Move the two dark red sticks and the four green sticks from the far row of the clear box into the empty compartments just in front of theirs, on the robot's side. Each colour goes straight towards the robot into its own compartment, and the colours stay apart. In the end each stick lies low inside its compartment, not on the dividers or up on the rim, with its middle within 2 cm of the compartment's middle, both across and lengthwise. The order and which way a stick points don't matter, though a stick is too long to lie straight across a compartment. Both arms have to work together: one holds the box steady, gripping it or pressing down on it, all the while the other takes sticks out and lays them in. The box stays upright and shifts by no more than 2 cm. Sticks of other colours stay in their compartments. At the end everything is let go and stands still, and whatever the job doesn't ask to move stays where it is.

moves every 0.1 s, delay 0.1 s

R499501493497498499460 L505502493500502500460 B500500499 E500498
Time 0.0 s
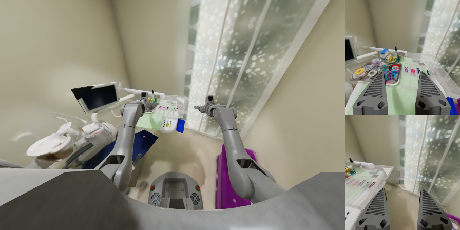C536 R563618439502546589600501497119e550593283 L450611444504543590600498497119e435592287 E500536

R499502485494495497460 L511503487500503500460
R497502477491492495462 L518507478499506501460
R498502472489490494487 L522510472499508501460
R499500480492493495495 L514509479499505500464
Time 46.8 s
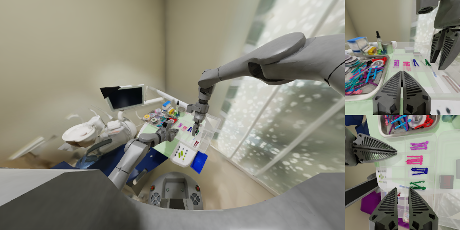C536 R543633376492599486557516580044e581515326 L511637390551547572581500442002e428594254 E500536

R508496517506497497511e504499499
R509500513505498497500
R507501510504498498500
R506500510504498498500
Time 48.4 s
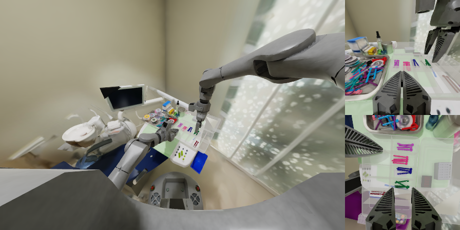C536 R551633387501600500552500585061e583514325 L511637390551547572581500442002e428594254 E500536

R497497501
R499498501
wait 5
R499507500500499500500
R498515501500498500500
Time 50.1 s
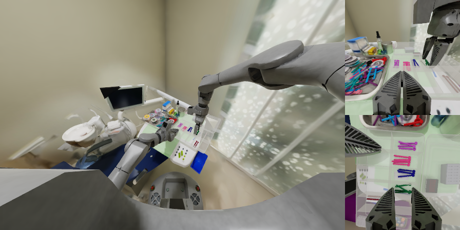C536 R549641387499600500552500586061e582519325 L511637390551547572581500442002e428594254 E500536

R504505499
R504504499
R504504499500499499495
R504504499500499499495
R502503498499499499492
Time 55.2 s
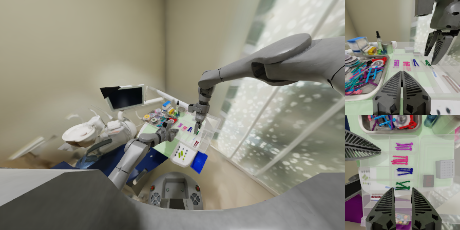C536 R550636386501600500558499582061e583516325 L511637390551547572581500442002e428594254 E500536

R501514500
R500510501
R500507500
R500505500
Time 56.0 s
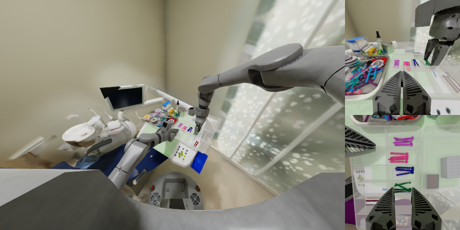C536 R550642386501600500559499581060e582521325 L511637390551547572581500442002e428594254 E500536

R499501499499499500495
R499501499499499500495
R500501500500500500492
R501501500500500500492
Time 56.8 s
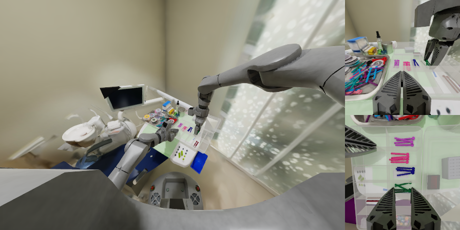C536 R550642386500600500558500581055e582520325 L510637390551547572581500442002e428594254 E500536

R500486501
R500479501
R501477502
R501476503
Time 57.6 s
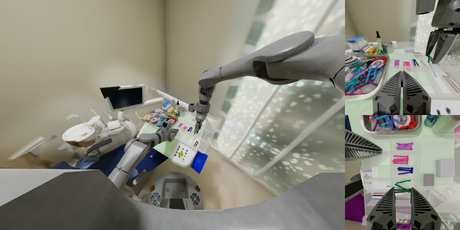C536 R550634385501600499558500581055e583515325 L510637390551547572581500442002e428594254 E500536

R501496502
R500496502
R500498501
hold
hold
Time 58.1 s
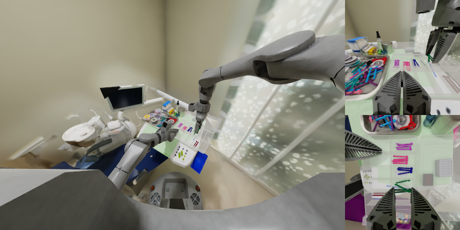C536 R550633386501600499558500581055e583515325 L510637390551547572581500442002e428594254 E500536

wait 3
R493498493500501500500
R487496486500502500500
R482497478500503500500
R479499475500503500500
R487501481
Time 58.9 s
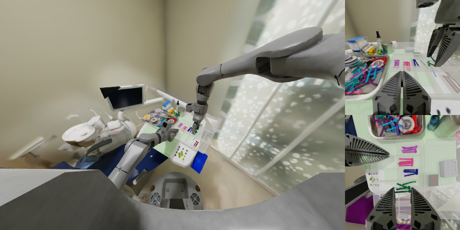C536 R543632380500600500561500579055e584514325 L510637390551547572581500442002e428594254 E500536

R487503480499502499500
R480504475500504499500e497493501
R487505480e497491500
R494505493
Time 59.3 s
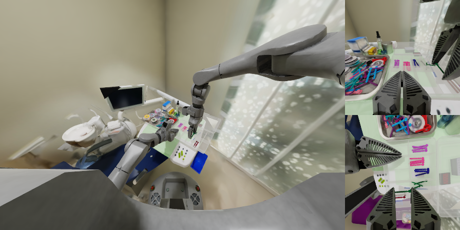C536 R536632371500600499565500576055e584513325 L510637390551547572581500442002e428594254 E500536

R493510493500501500500
R496517492
R500522494
R502521497e496507501
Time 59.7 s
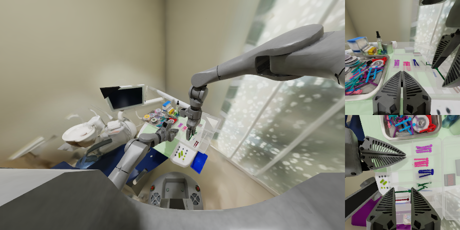C536 R533635369500600500565500576055e583513325 L510637390551547572581500442002e428594254 E500536

R503520499e496505501
R500513500
R501509498
R502507498500500499514
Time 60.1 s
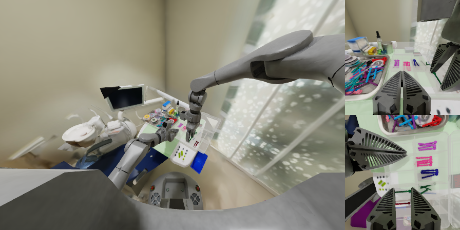C536 R533640369500600500565500576055e581515325 L510637390551547572581500442002e428594254 E500536

R503505498500500499505
R502505498
R502504498
R503504498
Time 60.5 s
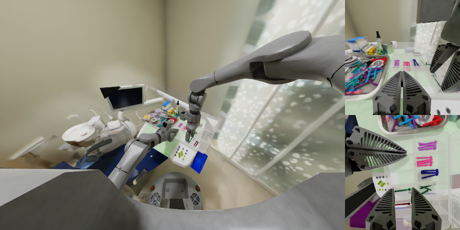C536 R533641369500600500565500576060e581515326 L510637390551547572581500442002e428594254 E500536

R502503498
R501502499
R500493499
R500485499
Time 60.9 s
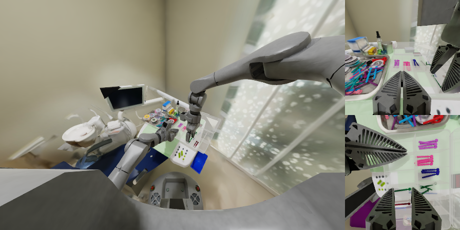C536 R533641369501600500565500576060e581515325 L510637390551547572581500442002e428594254 E500536

R501479500
R500476503
R505480511
R510485517501502501500
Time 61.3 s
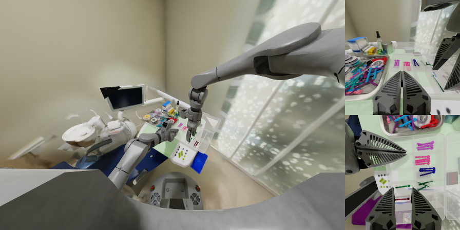C536 R534635368501600499565500576060e582511325 L510637390551547572581500442002e428594254 E500536

R518490527501504500500
R521494530501504500500e494498501
R517499522501503499500e494499501
R511498521501502500500
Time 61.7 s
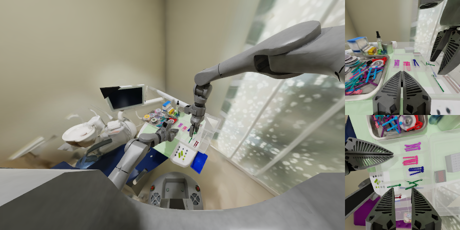C536 R541633376500600499569501572060e582511325 L510637390551547572581500442002e428594254 E500536

R511498519501502500500
R512501514
R510502511500502499500
R508502509
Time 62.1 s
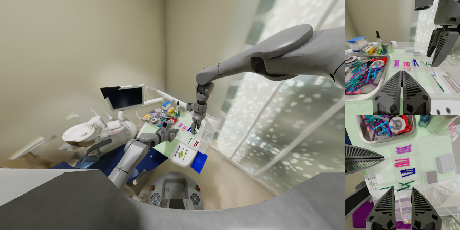C536 R544632383500600500571500570060e580512326 L510637390551547572581500442002e428594254 E500536

R506501506
R506500505
R506500506e496496501
R506500506500501500500e496496501
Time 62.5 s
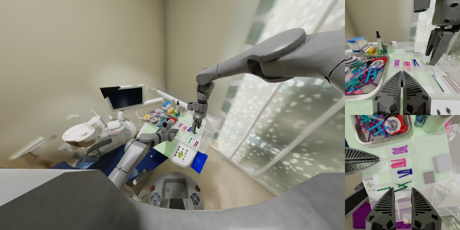C536 R547633385500600499572500570060e579513326 L510637390551547572581500442002e428594254 E500536

R501496509
R502496508
R503497506
R502498504
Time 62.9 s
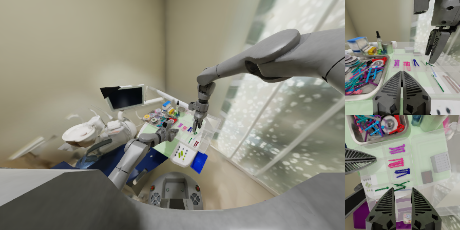C536 R548633387500600499573501569060e578513326 L511637390551547572581500442002e428594254 E500536

R501499503
R502499502
R502499502
R502499502
R501499501
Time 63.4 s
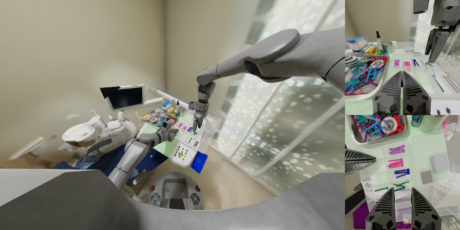C536 R548633387500600499573501569060e578513326 L511637390551547572581500442002e428594254 E500536

R501500501
hold
R496497492498498501479
R491494483496494503479
R489494480495493505493
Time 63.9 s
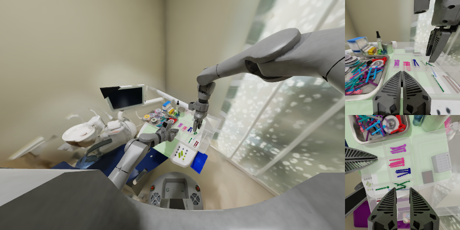C536 R547633385499600497571503571041e578512326 L511637390551547572581500442002e428594254 E500536

R491495483495494505500
R493497486496495504500
R493498489497495503500
R495498491498496502500
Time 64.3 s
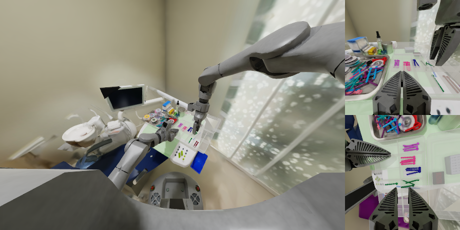C536 R544631378493599490564512576038e580510325 L511637390551547572581500442002e428594254 E500536

R496498494
R497499495499498501500
R496499495498498502500
R497500494498498502500
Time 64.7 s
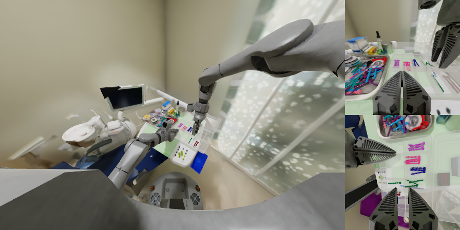C536 R542631375492599488561515578038e581509325 L511637390551547572581500442002e428594254 E500536

R497500495499498501500
R497500495499498501500
R498500497
hold
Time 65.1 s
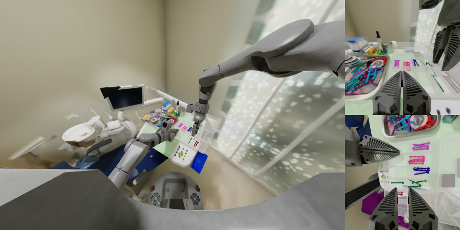C536 R541631373490598486558517579038e581509325 L511637390551547572581500442002e428594254 E500536

hold
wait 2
R500507501
R500515501
R500521498
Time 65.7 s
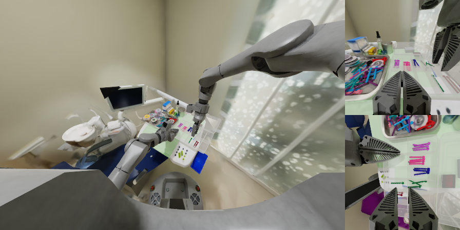C536 R541632374490599486558517579038e581509325 L511637390551547572581500442002e428594254 E500536

R500522496
R499518496
R499515497
R499510498
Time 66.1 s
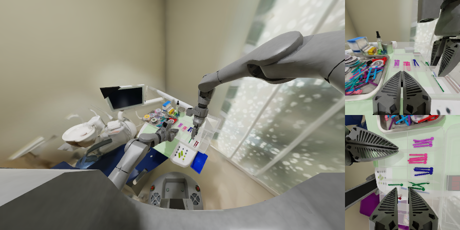C536 R541639373490599486558517580038e581514326 L511637390551547572581500442002e428594254 E500536

R499507498
R500504499
R500503499
R502502502
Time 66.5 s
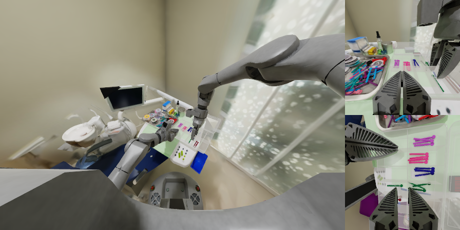C536 R541641373490599486558517579038e580515326 L511637390551547572581500442002e428594254 E500536

R505502505
R505502506
R503502503
R500502500
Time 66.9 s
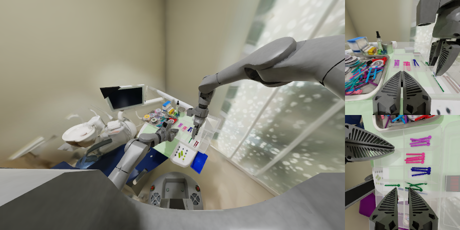C536 R542641376490599486558517579038e580516326 L511637390551547572581500442002e428594254 E500536

R499502499
R499502498
R500502498
R500497498
R499491498
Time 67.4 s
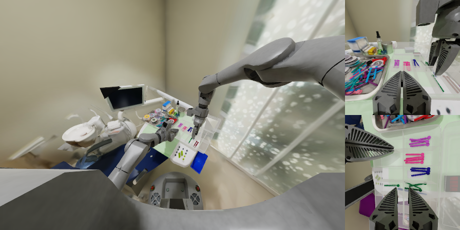C536 R542641376490599486558517579038e580516326 L511637390551547572581500442002e428594254 E500536

R499484498
R499479499
R498479500
R497480501e504493499
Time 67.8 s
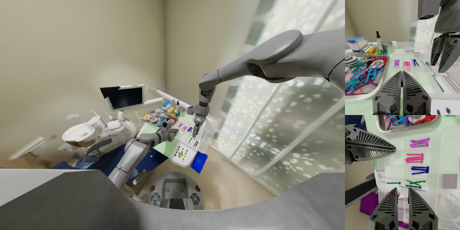C536 R543636375491599486558517580038e580513326 L511637390551547572581500442002e428594254 E500536

R499486508501500500495e501498500
R505492515503500498495
R508497523505501496492
R510499525506501496492
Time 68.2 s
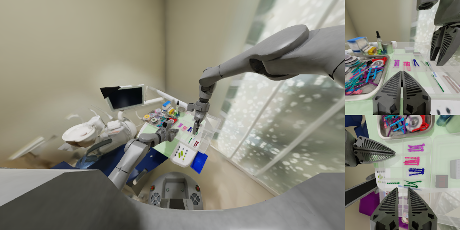C536 R544631379492599489558514580031e580511326 L511637390551547572581500442002e428594254 E500536

R508501519504500497492
R507503515503500497492
R504504513503500497492
R504504512503500498492
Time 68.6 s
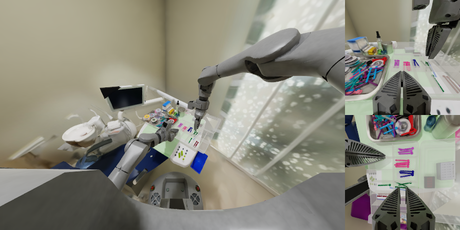C536 R547631387497600495559506580017e578513326 L511637390551547572581500442002e428594254 E500536

R504503510502500498493
R504502508502500498495
R501502504
R502502504
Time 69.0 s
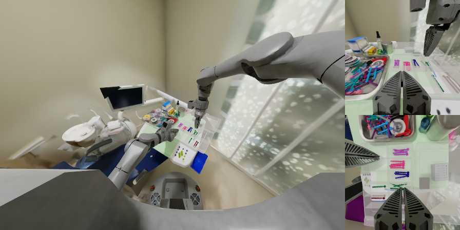C536 R548632391499600498559502581005e576514327 L511637390551547572581500442002e428594254 E500536

R502501505501500499500
R502501506
R501501505
R501501503
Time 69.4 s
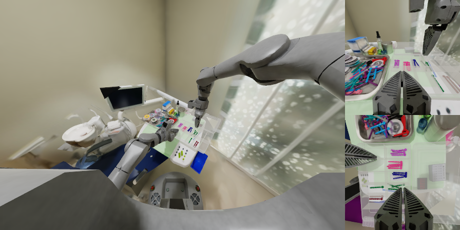C536 R549632393500600499559501581004e575515327 L511637390551547572581500442002e428594254 E500536

hold
hold
hold
R496499492499500501535
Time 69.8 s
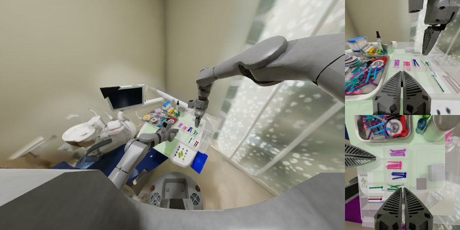C536 R549632394500600499559501581004e575515327 L511637390551547572581500442002e428594254 E500536

R492497485498500502535
R485494477496500504518
R483494476495500505500
R487495481496501504500
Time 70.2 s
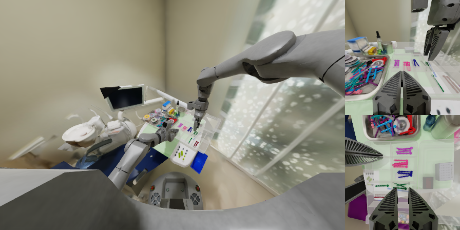C536 R546632387498600495558506581038e577513326 L511637390551547572581500442002e428594254 E500536

R488496484496501503500
R489497486497500503500
R489498487497500503500
R491497490498501502500
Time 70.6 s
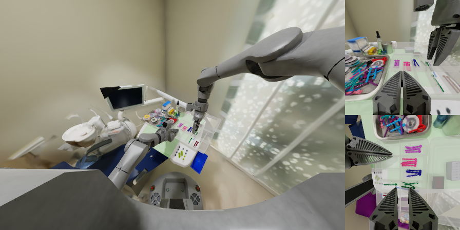C536 R543632380494599490558512581038e578512326 L511637390551547572581500442002e428594254 E500536

R491497492498501502500
R493497495
R494497495499500502500
R493497494
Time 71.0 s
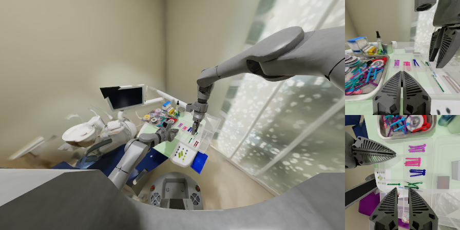C536 R542632377493599487558514580038e579512326 L511637390551547572581500442002e428594254 E500536

R492496495499500502500
R492496495e502503500
R494496496499501502500e502503500
R500500496
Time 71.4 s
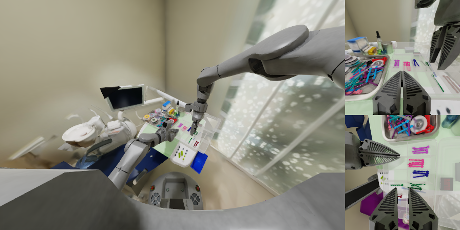C536 R539631376490599487558516580038e580512326 L511637390551547572581500442002e428594254 E500536

hold
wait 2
R499508499
R499516499
R498520498
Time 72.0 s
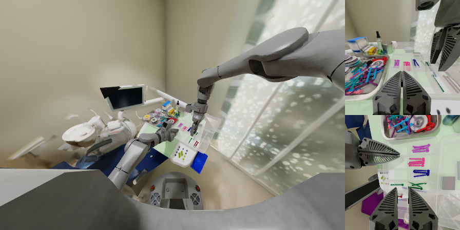C536 R539633375490598486558517579038e580513326 L511637390551547572581500442002e428594254 E500536

R498520498
R497516498
R497513499
R498508500
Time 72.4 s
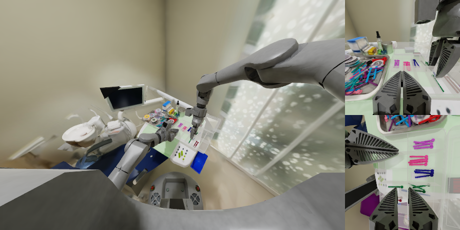C536 R539640374490598486558517579038e580518326 L511637390551547572581500442002e428594254 E500536

R498504500
R499502501
R499502501
R501502505
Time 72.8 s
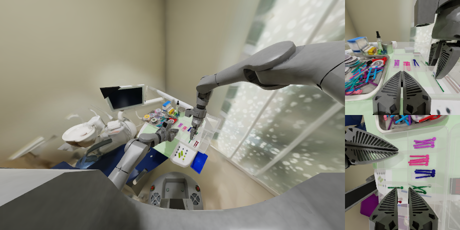C536 R539641374490598486559518579038e579519326 L511637390551547572581500442002e428594254 E500536

R504501508
R505501509
R505502510
R505502508
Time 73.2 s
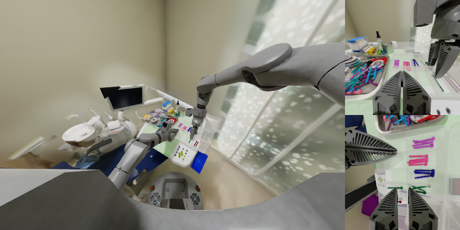C536 R539641375489598484559519579038e579520326 L511637390551547572581500442002e428594254 E500536

R504501506
R504501506
R504501506
R504496505
R504491505
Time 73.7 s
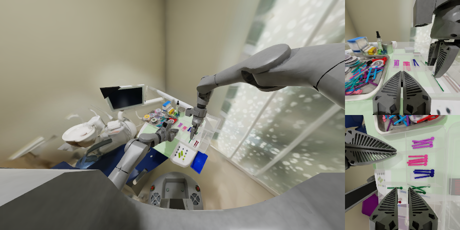C536 R539641375489598484559519579037e578520326 L510637390551547572581500442002e428594254 E500536

R503484505
R501479503
R500478502
R499479502
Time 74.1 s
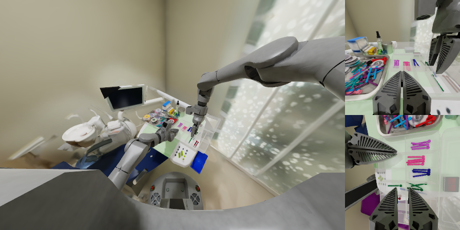C536 R541636376490598485558518579038e579516326 L510637390551547572581500442002e428594254 E500536

R502486509503501498521e501496500
R505492517505503497521e499500500
R510499518505503496511
R508501515505503496500
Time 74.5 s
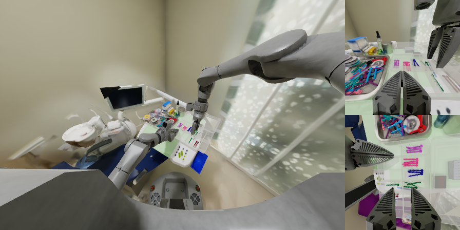C536 R543631380493599490561512579058e580514326 L510637390551547572581500442002e428594254 E500536

R505501512504503497500
R502500509503502498500
R501500508503502498500
R499500505
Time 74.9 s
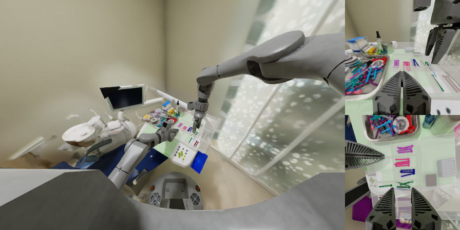C536 R546632385498600496564504577059e579514326 L510637390551547572581500442002e428594254 E500536

R499501504501501499500
R500501505502501499500
R500502506
R499502505502501499500
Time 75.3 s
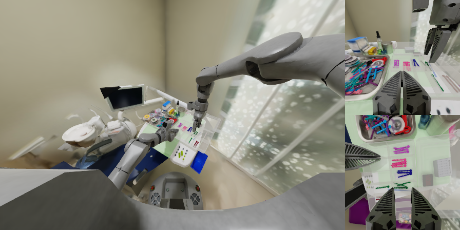C536 R547632387500600498565501576059e578515326 L510637390551547572581500442002e428594254 E500536

R500501505
R497500500
R497500499
R496500499
